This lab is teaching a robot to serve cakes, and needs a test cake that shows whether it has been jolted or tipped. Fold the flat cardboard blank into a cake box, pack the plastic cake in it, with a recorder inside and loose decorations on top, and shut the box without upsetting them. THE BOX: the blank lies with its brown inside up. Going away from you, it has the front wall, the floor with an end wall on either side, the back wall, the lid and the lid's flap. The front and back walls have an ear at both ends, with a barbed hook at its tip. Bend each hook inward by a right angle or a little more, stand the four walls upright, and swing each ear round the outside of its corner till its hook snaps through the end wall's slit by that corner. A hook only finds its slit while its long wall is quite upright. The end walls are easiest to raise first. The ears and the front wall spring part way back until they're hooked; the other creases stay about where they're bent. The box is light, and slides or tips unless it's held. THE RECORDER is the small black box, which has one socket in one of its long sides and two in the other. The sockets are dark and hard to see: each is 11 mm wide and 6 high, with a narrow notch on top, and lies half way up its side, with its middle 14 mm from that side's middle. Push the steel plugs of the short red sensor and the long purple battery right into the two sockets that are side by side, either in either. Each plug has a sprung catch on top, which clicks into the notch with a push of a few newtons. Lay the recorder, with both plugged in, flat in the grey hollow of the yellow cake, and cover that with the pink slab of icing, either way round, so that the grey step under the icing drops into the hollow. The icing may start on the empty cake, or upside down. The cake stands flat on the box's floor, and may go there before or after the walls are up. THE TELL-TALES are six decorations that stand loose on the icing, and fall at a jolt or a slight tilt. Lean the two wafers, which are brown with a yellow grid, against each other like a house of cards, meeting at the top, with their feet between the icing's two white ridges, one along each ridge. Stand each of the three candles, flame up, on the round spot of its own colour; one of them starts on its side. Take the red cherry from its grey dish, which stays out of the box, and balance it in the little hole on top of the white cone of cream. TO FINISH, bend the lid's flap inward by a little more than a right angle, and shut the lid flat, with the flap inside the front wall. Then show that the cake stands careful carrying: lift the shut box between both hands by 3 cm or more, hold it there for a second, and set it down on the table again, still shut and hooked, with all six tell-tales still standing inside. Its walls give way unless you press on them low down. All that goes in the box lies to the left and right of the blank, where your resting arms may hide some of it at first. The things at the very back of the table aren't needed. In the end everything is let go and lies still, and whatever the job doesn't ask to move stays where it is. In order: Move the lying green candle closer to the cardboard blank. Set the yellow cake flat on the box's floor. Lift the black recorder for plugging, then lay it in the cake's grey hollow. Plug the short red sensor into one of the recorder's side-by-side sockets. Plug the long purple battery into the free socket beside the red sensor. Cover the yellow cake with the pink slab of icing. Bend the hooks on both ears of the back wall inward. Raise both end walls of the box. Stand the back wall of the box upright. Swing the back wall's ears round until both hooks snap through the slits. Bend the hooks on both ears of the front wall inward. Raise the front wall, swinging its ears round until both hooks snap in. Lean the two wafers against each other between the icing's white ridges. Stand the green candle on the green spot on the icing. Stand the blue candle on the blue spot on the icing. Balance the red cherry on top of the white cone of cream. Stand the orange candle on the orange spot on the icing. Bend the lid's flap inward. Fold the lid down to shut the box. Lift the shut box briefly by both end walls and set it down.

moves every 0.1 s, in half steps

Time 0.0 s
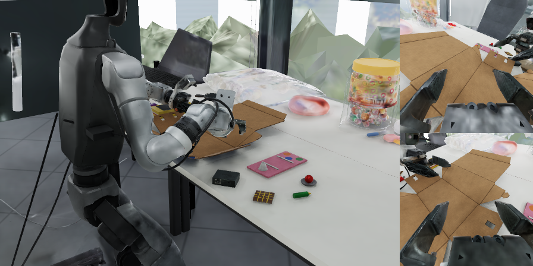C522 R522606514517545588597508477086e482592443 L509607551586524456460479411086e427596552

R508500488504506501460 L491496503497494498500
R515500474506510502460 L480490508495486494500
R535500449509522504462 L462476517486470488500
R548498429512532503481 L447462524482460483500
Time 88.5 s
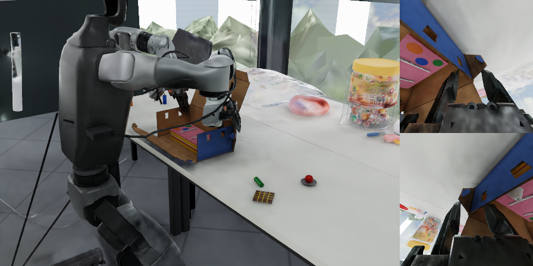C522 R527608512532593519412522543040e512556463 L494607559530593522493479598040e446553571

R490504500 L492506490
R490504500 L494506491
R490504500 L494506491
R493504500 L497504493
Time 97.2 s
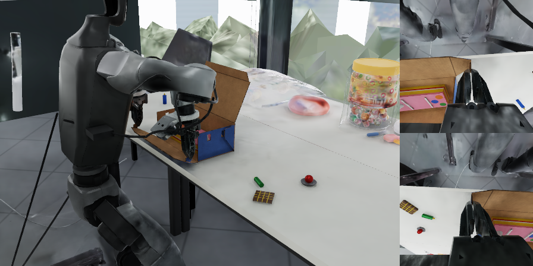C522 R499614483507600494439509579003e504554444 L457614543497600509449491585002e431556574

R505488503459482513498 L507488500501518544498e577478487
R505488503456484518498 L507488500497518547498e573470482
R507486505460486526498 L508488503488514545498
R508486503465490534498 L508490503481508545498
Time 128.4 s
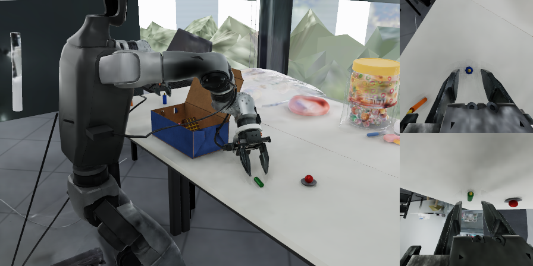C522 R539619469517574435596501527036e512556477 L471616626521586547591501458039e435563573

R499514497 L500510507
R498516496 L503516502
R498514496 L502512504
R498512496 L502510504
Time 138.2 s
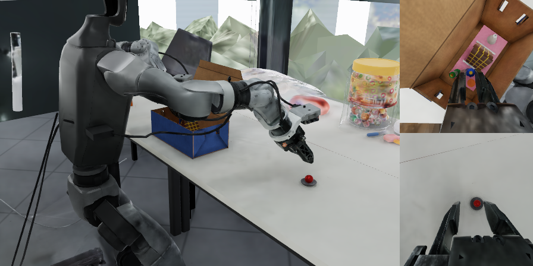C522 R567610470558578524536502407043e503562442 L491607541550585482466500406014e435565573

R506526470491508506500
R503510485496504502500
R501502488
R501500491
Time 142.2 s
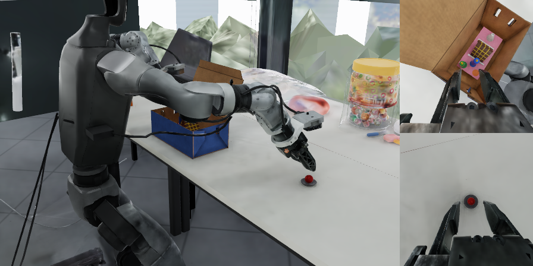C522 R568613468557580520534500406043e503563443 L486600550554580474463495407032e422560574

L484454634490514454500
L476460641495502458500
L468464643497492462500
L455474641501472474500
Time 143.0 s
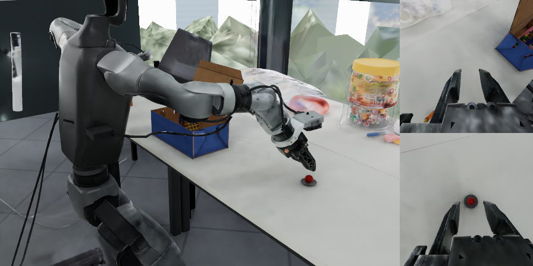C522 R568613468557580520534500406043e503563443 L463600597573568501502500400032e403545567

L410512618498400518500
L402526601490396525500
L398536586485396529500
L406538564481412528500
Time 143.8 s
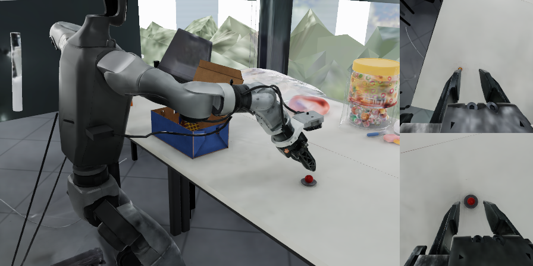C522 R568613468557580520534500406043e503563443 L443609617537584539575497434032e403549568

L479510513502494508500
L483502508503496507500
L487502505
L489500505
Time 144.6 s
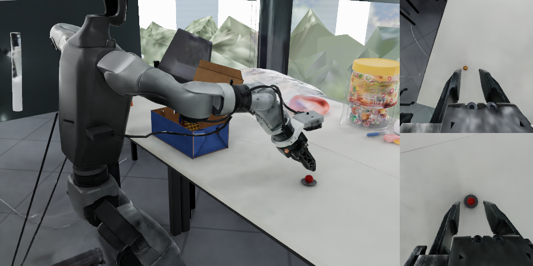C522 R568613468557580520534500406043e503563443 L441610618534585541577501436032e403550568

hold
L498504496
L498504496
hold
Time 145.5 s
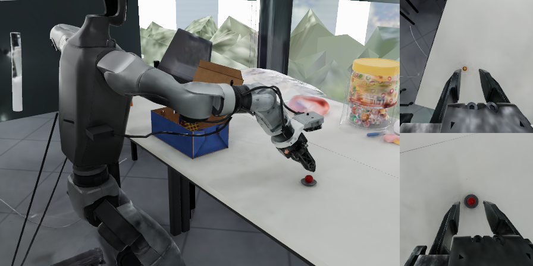C522 R568614468557580521534501406043e503563443 L442611619534585541577500436032e403551568

R507520500 L492522512
R507518500 L487524508
R508518503 L492522509
R509520501 L493524507
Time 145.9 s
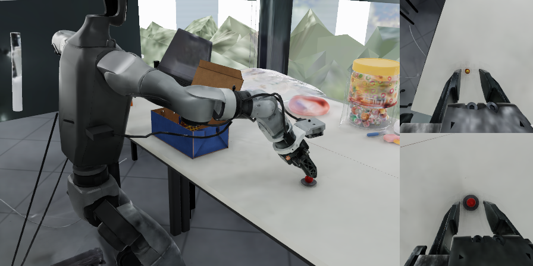C522 R569617468557580521533501406043e504565445 L441615620534585541577500436032e403555569

R506514502 L494518505
R505512503 L495516504
R504512505 L498516503
R504516505 L498518503
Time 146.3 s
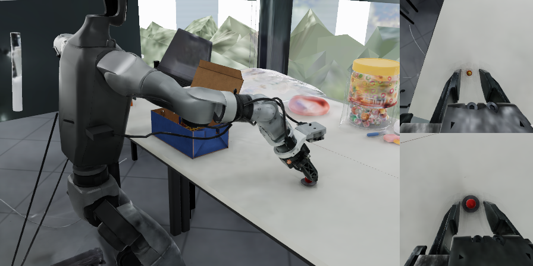C522 R570620468557580520533500406043e504566446 L441617621534585541577500436032e404558569

R507512505 L497516501
R507510505 L497514501
R503506502 L499510502
R501504503 L499506502
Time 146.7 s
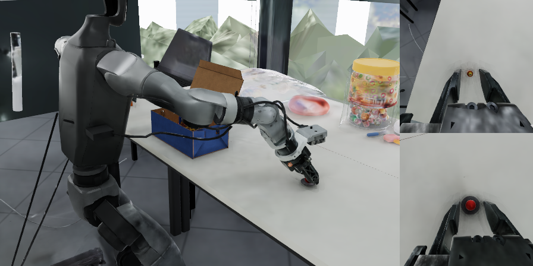C522 R571621468557580520533500406043e505567447 L441619621533585541577501436032e404559570

R501502506
R499502504
R499502504500498500466 L500502500500500500467
R499502504500498500466 L498502499500502500467
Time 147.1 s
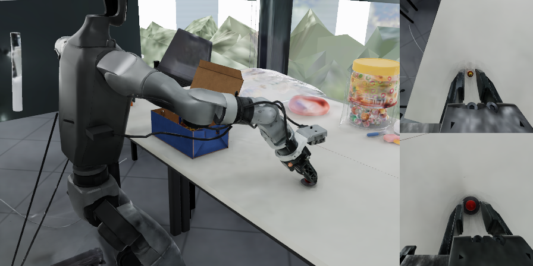C522 R571621468557580520533500406024e505567447 L441619621533585541577501436014e405559570

R501502503500498500480 L500500500500502500481
R501502503500498500491 L498500499499500502492
R501502503500500500491 L497500501499500502492
R499502502500500500491 L498500499499500502492
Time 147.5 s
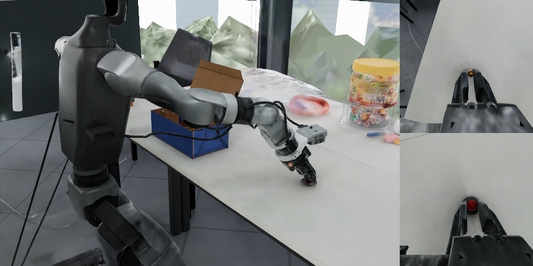C522 R571621468557579521534500406019e505567447 L441619621533585541577501436009e405559570

hold
hold
hold
hold
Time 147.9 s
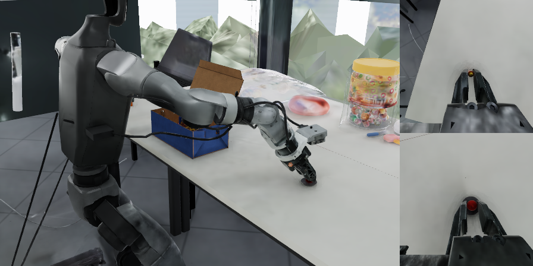C522 R571621468557579521534500406019e505567447 L441619621533585541577501436009e405559570

R498490499 L500486500
R498478499 L500472500
R485458514502488501490 L521450487499510497492
R475442526504478501490 L543436476501520496492
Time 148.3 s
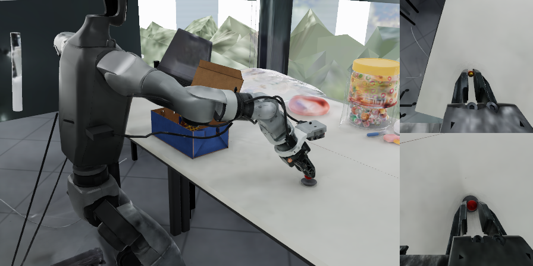C522 R570617468556580522537499407019e504565445 L442614621533585540574503433009e404555569

R449432550507460500490 L567426451499538497492
R428434570511444502490 L584422434497550498492
R414434587512432503490 L591424417497562498492
R409436595512428503490 L584432409500566500492
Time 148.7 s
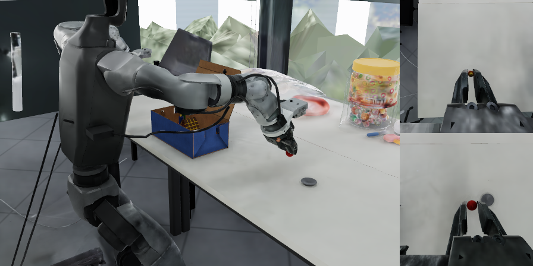C522 R557606479544579542565505424019e501557439 L457600609546585526549500413009e406549569

R403444593511426502490 L578442400501568503492
R401450588507426500490 L578448393501572503492
R401458588507426497490 L569466385501574503492
R401464588505426496490 L559484378501574506492
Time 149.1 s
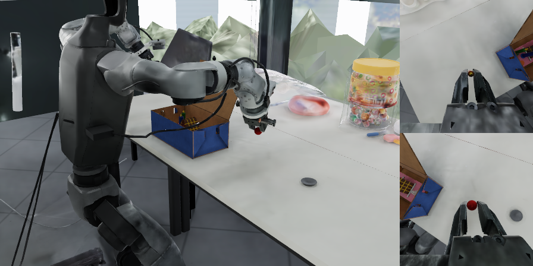C522 R539598494519577561591509460019e500553438 L471590589554584503506500400009e410549571

R400474587503424495490 L553502372502574504492
R399486584499426494490 L548512368503576502492
R398504578496428492490 L538528366502574501492
R401514575496430492490 L535534367502572501492
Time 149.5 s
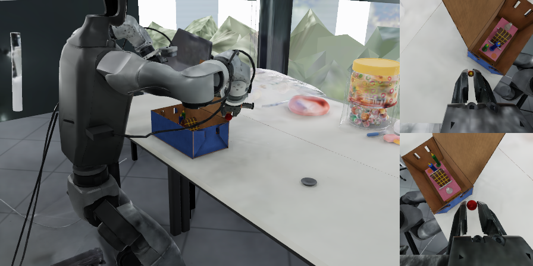C522 R521596511491575565600507506019e504556443 L480592566549585479461499408009e417554574

R405526568494434491490 L527544368502568501492
R412530566493440488490 L521550374503564499492
R432538550493454488490 L511556399501550498492
R449544536494466491490e515538546 L506556420502540497492
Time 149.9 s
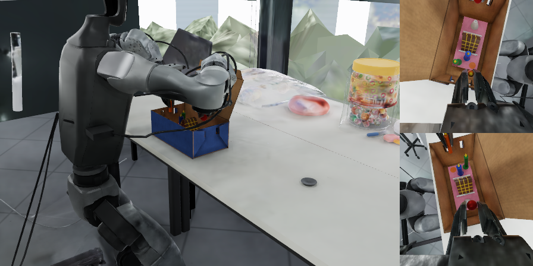C522 R506601522473578557592503540019e509562453 L483602545537585463432498427009e426561574

R477540516496482495490e503532524 L506546456502522497492
R493532507499492494490 L506538477501512496492
R504516501 L506520492
R504504505 L506506495
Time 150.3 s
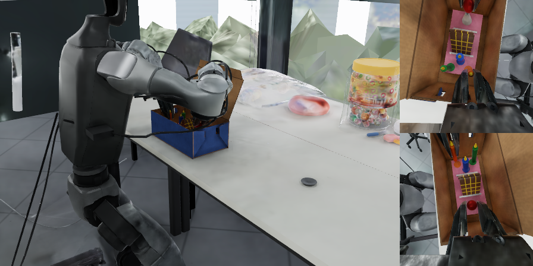C522 R503607523471579553589503545019e509566456 L483608542535585461427499431009e427565574

R504496505 L507496493
R502496504 L506496492
R502496504 L505496493
R502496504 L505496493
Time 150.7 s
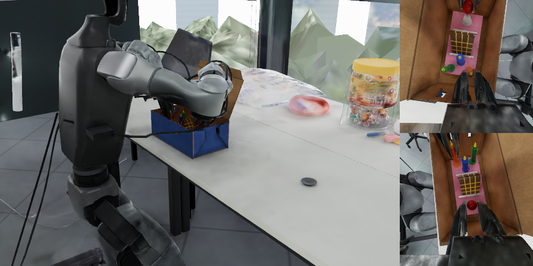C522 R503607523471579553589502545019e509566456 L483608542536585461427499432009e427565574

R502496504 L503496495
R502496504 L503496495
R501496503 L502498497
hold
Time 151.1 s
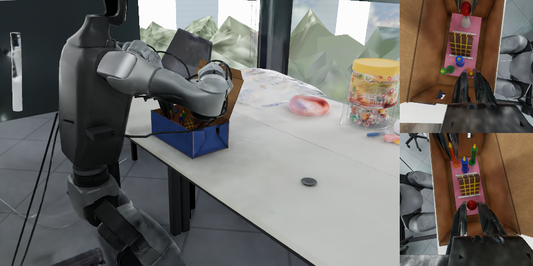C522 R503607523471579554589502545019e509566456 L483608541536585460426500432009e427565574

hold
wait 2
R501504498 L502504501
R502508497 L502510504
R502510497 L501512503
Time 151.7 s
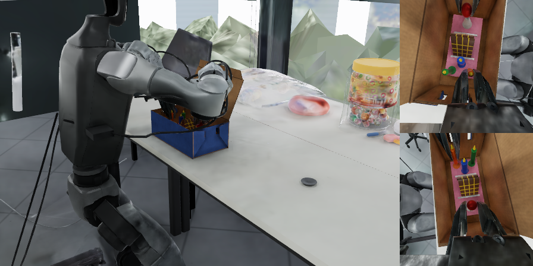C522 R504607524471579555589501546019e509566456 L484608541537584461426501432009e428565574

R503510495 L498512503
R501508496 L497506501
R501506496 L497504501
R501506496 L496504499
R501506496 L496504499
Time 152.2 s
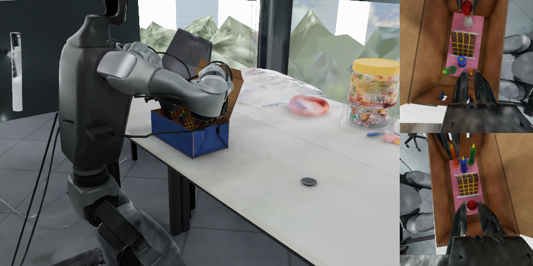C522 R504607523472579555589501545019e509566455 L484609542537584461426501432009e427565574

R499504497 L496504499
hold
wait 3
R499504497 L498502499
R497506498 L498506499
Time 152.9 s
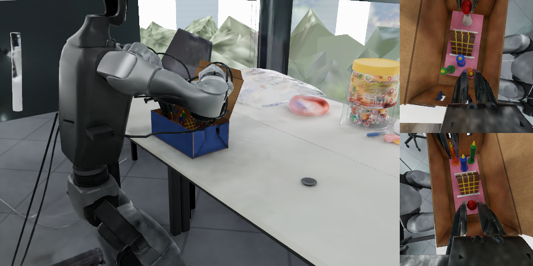C522 R504608523471579554589502545019e509566455 L483610541536585461426500432009e427566574

R498506499 L498506499
R499504502 L498506499
L502504501
R499504502 L502504501
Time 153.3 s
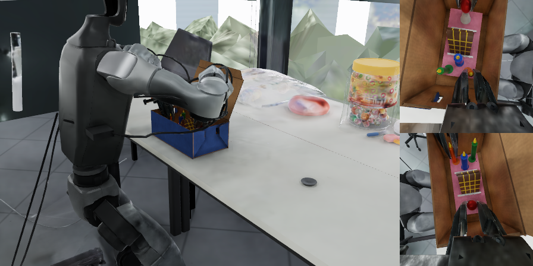C522 R504609523471579554589502545019e509567455 L483611541536584460426499432009e427566573

R499504502
hold
hold
hold
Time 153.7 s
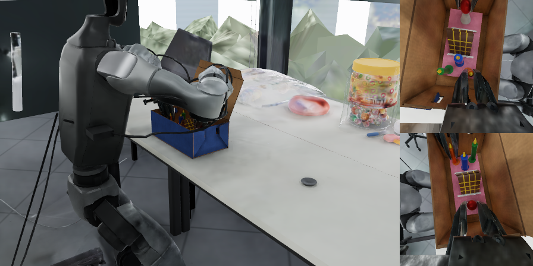C522 R504609523471579554589501546019e509567455 L483611541536584460426500433009e427566573

R500504500500500500514 L501502503503500499514
R500502500500500500513 L501502503503500499513
R500500500500500500509 L500502500502500501510
R501496503
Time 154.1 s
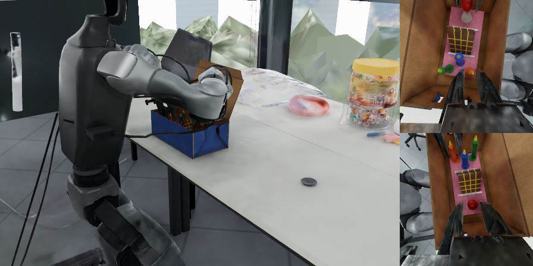C522 R504610522471579554589502545031e509567455 L483611541536585461426500432020e427566573

R501496503
hold
hold
hold
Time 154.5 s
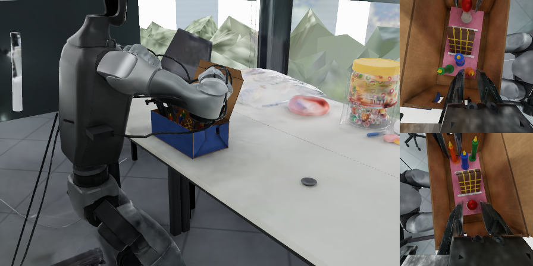C522 R504610523471579554589501545031e509567455 L483611541536585461426500432020e427566573

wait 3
R500490500 L500490500
R500480500 L500482500
R500460493 L498464503
R503446485 L493452507
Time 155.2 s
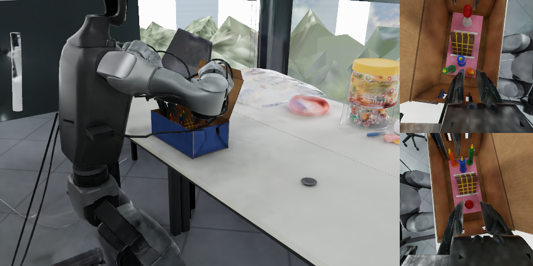C522 R505605523473579555589499545031e509564454 L483607542536585462426502433020e427564574

R525430474503500507469 L494430515498500496519
R546422468509502508469 L498416521496502492519
R575410464517504511484 L514396533495506482510
R591404463519504511500 L526384540492510473500
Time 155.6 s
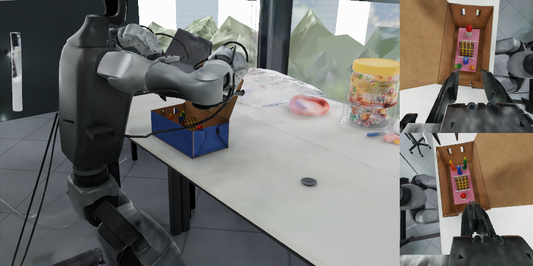C522 R514590517470575559590502544000e508558450 L484591546540582459424505435038e424556575

R592412464519504508500 L539378556493512464500
R587424465515504506500 L544378566495512458500
R564448471511502505500 L552392584493516449500
R546466478507502505500 L557408594492518444500
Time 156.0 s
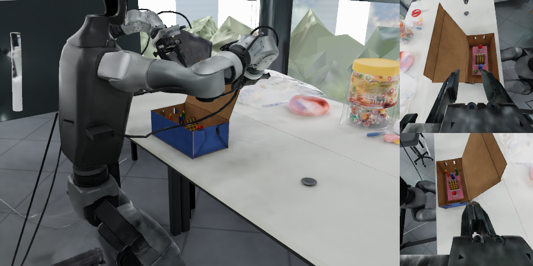C522 R527578512468568566590501543000e509554451 L492572557555567450421521442038e424553575

R523486487 L554446595494516445500
R510494492 L546478589498514450500
R502502494 L533500559499508466500
R501502496 L524508533502502479500
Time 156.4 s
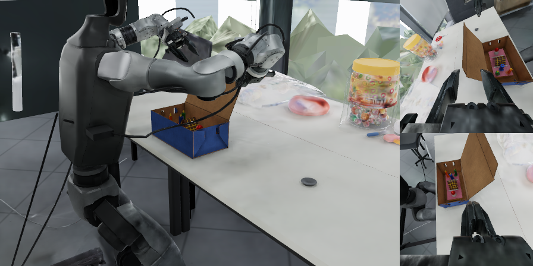C522 R529576512468567567590501543000e509554452 L500569569566549443425539447038e430559574

R502502497e496486495 L509506511503500492500
R503502495e496486495 L504500505
L501498506
L499498504
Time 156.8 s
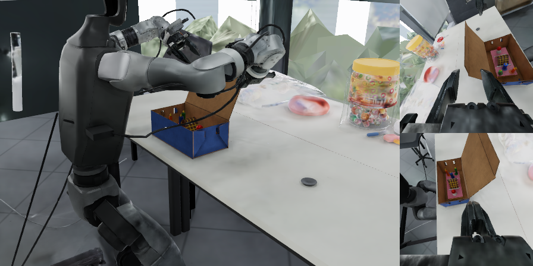C522 R529577511467568566590502543000e509553452 L501569570567548443426541447038e431560574

hold
hold
hold
hold
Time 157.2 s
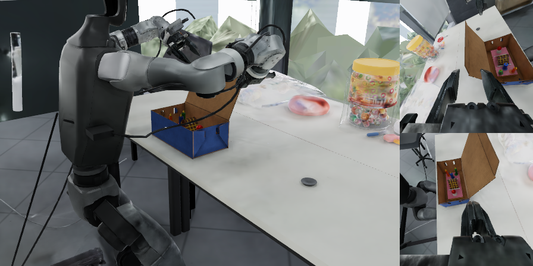C522 R529577511467567566590502543000e509552452 L501569570567548443426541447038e431560574

L506502499
L513506495
L524510490
L531516487501498498500
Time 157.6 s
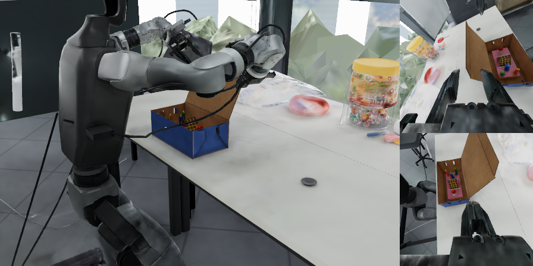C522 R529577511467567566590502543000e509552452 L503570569567547443426542447038e433560574

L531516487
L526516486
L521512487
L517512490
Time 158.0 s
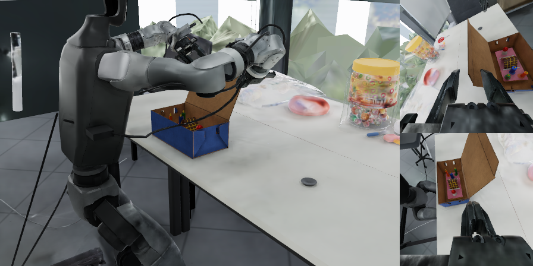C522 R529577511467567566590502543000e509552452 L507573567568547444427542447038e435562573

L507506490500500500473
L498504492500500500473
L495502494499500502485
L493502495
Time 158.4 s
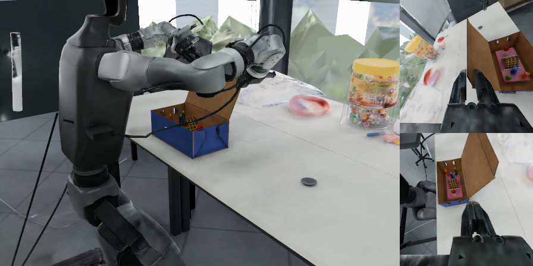C522 R529577511467567566590502543000e509552452 L508574566568548445427543447013e435562573

L496500495497500501487
L496500495497502501487
hold
hold
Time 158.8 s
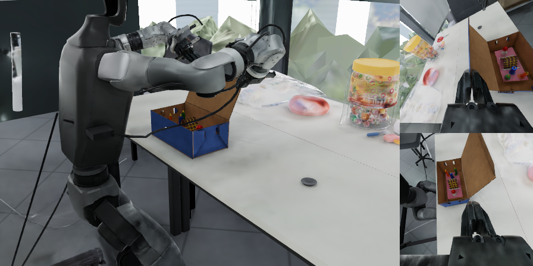C522 R529577511467567566590502543000e509552452 L507574565568548445427543447002e434562574

hold
hold
L498498496501500496498
L496498495504500491498
L492496490511500483498
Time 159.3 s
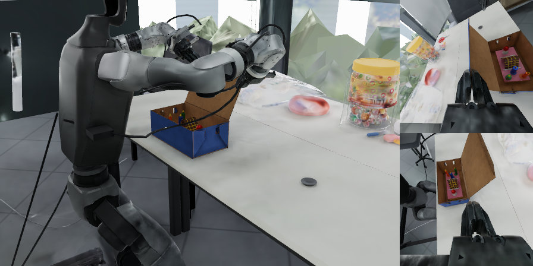C522 R529577511467567566590502543000e509552452 L506574565570547446428546447002e432563574

L489496488515502479498
L484494484520502470498
L484494482526502465498
L480494479531502458498
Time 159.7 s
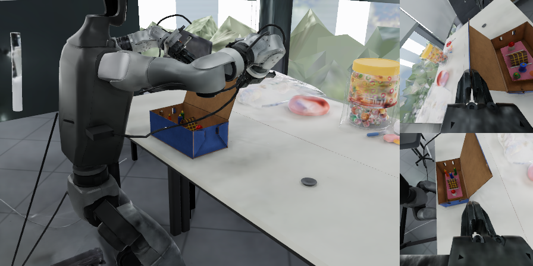C522 R529577511467567566590502543000e509552452 L504573564578540452439564453002e424564574

L478494475534504453498
L475494473538504451498
L475496473538504451498
L474500475538504451498
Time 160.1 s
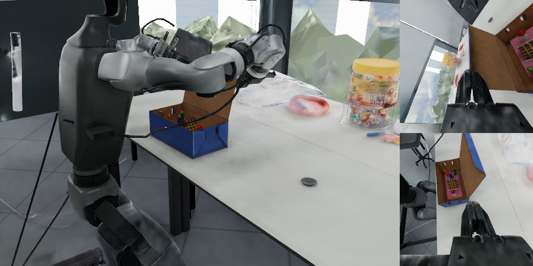C522 R529577511467567566590502543000e509552452 L499573561588525459461587469002e415566572

L474502475539504449498
L474504475539504449498
L474508475539502449498
L474510475540502448498
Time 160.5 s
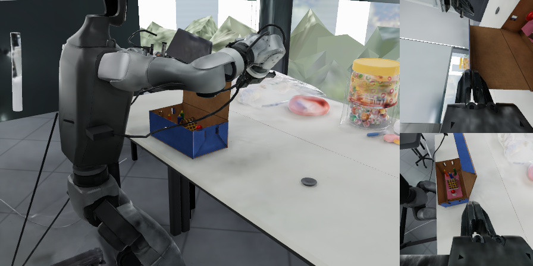C522 R529577511467567566590502543000e509552452 L495573558593505463491599491003e409570569

L472514474540502448498
L473518476542502449498
L473520476542502449498
L474522478540502452498
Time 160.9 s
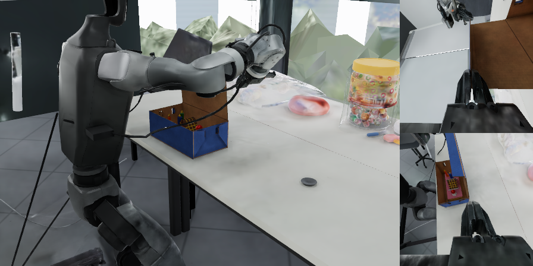C522 R529577511467567566590502543000e509552452 L491574555591483461525596515003e406577565

L474526478539502454498
L477526480534502460498
L479528481531502465498
L482528483525502474498
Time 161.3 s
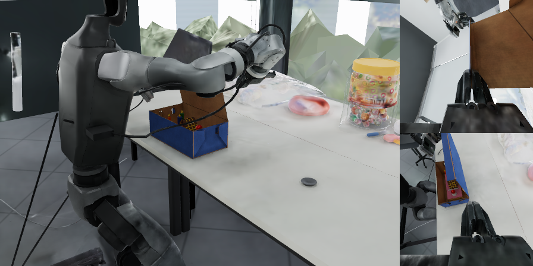C522 R529577511467567566590502543000e509552452 L488575552584467456549581533003e406583561

L484526484521502480498
L489526488513502487498
L491524489509502494498
L494522491
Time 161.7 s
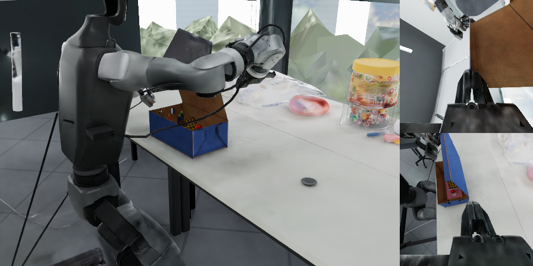C522 R529577511467567566590502543000e509552452 L487576552580461454558572539003e406585560

L495520489
L496520492
L496520492498502506498
L496520492498502506520
L496520492498502506520
